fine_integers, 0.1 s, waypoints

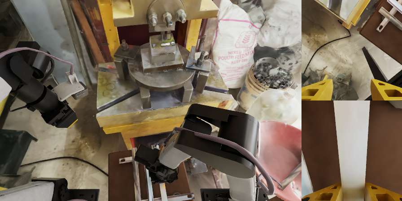R 99 -44 594, -1 4 -100, 13 -99 -4, 21. L 213 244 896, 14 -14 -98, -71 -70 0, 39. Camera -59 -19 1347, 58 2 -81, 0 -100 -2
9903,-4380,59436,-30921,-2022,102,2119,21280,24397,89648,28112,-11786,2840,3924

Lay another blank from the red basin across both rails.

9897,-4355,59401,-31017,-2023,92,4028,21282,24387,89685,28176,-11761,2945,4024
